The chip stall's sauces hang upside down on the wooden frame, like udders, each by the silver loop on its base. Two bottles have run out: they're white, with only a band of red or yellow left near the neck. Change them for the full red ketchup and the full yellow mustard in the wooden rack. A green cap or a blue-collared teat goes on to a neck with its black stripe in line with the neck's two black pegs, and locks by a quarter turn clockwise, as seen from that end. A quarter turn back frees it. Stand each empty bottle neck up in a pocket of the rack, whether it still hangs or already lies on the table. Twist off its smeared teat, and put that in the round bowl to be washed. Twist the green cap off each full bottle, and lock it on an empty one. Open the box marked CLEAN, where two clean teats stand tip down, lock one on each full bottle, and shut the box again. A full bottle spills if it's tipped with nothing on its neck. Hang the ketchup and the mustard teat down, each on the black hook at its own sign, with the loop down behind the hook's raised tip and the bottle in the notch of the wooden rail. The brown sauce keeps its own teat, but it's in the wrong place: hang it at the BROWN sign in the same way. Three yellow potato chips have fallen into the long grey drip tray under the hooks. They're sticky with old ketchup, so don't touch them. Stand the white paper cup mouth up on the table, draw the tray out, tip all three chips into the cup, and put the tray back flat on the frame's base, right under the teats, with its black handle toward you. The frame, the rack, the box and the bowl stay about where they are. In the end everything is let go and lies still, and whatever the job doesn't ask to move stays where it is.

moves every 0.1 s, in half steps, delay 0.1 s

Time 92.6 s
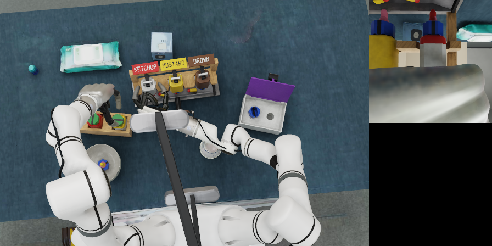C579 R474853343486542590401500485043e574813281 L453817312547577457509545589055e451711256

R498500498500498500462e495490512 L485526489522496474500
R498500500500500498461 L487524491522492474500
R498500500500500500461 L493528489526492474500
L493532489530494475500
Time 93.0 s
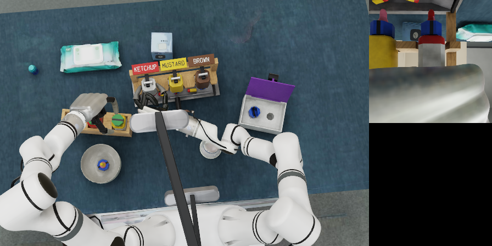C579 R474853343486542590401500485044e574812282 L451824309558576470517525595055e428717255

R498490498 L495534489532492477500
R498482498 L499532488534494479500
R500482502 L505528488534494481500
R502488504 L507526489536494483500
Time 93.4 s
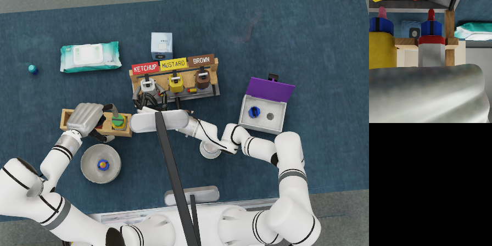C579 R474851343486542589401500484044e575811282 L450831306568573489517499599055e414735262

R503492490 L509520489535494487500
R504494480e512498499 L511516487535494489500
R505498466e517502491 L515510489537494489500
R506500456 L515508487539494491500
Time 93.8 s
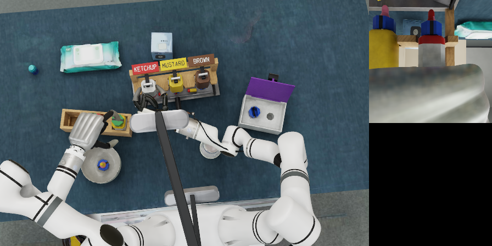C579 R475850339486542590401500485044e578812281 L452835304572568510513472595055e403760262

R506502452 L515504485539496493500
R506500452 L517500486539496495500
R507494466484502505490 L519496488538498497500
R508490481467504507490 L519492486538498497500
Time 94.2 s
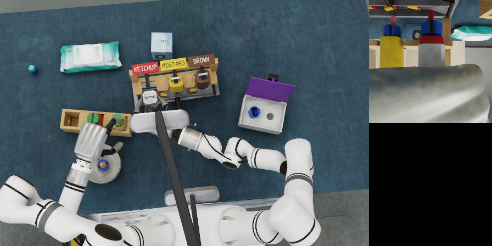C579 R476850330486546588401499484044e583813277 L455835302573561530510446584055e400782254

R509482493463504509490 L517490486538498499500e503574446
R509480493463502509490e528486503 L519488486538500499500e505566442
R509480493463502509490 L519486488538500501500
R507480493463502509490 L519484488538500501500
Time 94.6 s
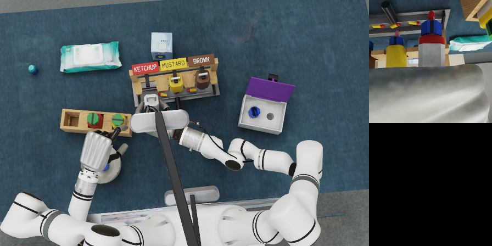C579 R477847328484567573401489488044e588812276 L459833299572551546511425566055e402796246

R507480493463502509490 L519482488538502503500
R505480494465500507490 L521480488538502505500e522546460
R505480492465500507490 L521478490538502503500e522544458
R503478490463500507490 L521480492538502505500
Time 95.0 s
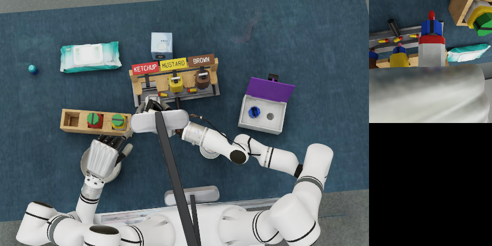C579 R478844326480582553402481492044e592809276 L463829296572539558515411543055e407806241

R501478492463500505490e512420571 L512486495524502502500
R503480494464498503490e508438547 L504494498508502501500
R499480492463498505490 Le495502471
R497478492465496505490 Le493502465
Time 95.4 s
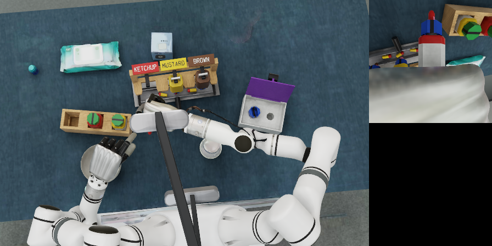C579 R479840324477593528403476498044e594798285 L465828296572534560516407533055e410810238

R497480492464496503490
R499484494464496503490
R496484496466496501490
R494486495464496501490 Le498502478
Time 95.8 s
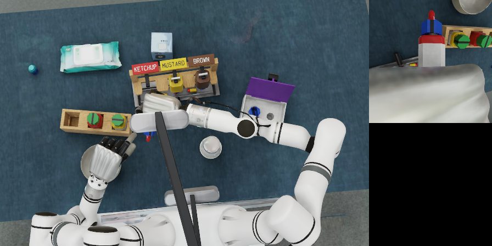C579 R478838322474597501403474502044e594790290 L465828296572534561516407533055e409810234

R492486497464496499490 Le498502474
R494490497462496499490
R492492495464496499490
R492492495464496499490
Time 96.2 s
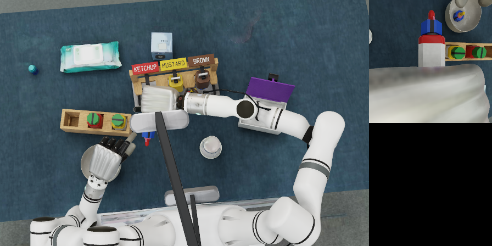C579 R477836321475593474403476507044e590785294 L465828296572534561516407533055e409810231

R490494495464496497490
R490496499462496497490 Le502502482
R490498499462496497490e453502514 Le502504478
R488500495462496497490e449506511
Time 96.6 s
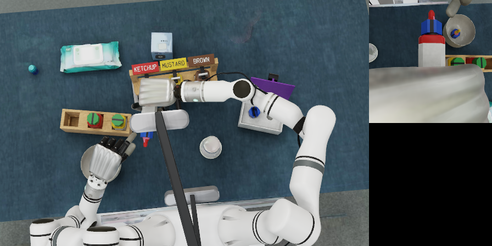C579 R476836321478583448402482511044e582782297 L464828296572534560517407533055e409811230

R488504495464496495490
R488502495462496495490
R492500495478498498490
R495498493494498501490
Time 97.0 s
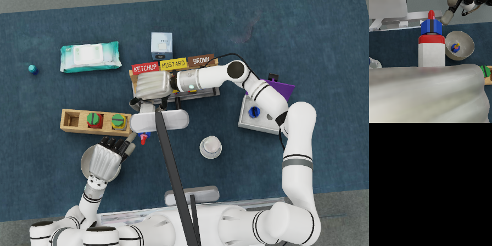C579 R474837321482570431402488513044e573783299 L464828296572534561517407533055e409811229

R496498496
hold
hold
hold
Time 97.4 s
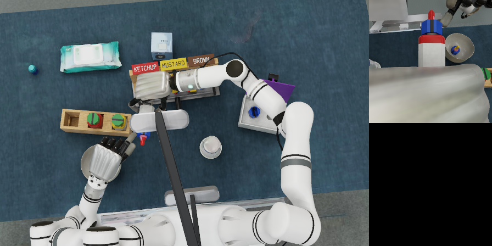C579 R474837320482570431402487513044e572783299 L464828296572534561516407533055e410812230

L513506509506500499500
L523510516512502499500
L525508516512502497500
L519506514510500499500
L511504509508500499500
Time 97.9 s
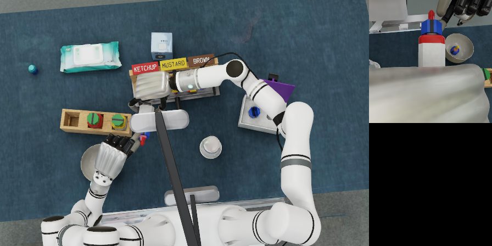C579 R474837320482570431402487513044e572783299 L469830299573529562516405526055e416816232

L509502509
L509500509e511508493
L509502509e509508491
L507506509
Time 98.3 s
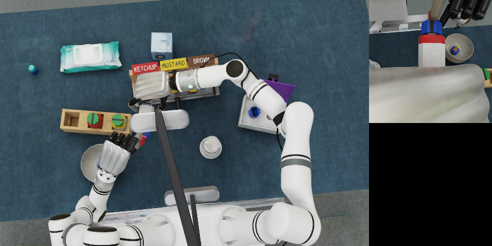C579 R474837320482570431402487513044e572783299 L471830300573527563515404524055e419819233

L505504507
L506502505
L506502505
L504502504500500500460
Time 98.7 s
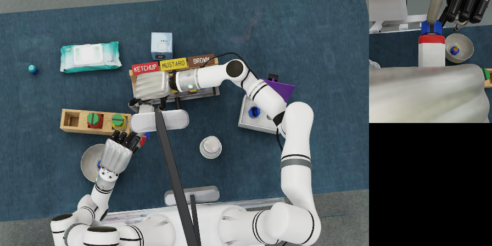C579 R474837320482570431402487513044e572783299 L472831301573527563515404524055e420820233

L500500504500500500460
L498500502500500502467
L498500502500500502470
L498500500500500500470
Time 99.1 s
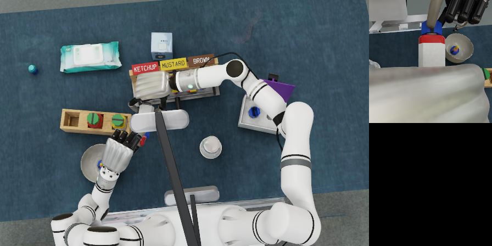C579 R474836320482570431402487513044e572783299 L472831302573528562515404524035e421820233

L500502500500500500470e503502490
hold
hold
hold
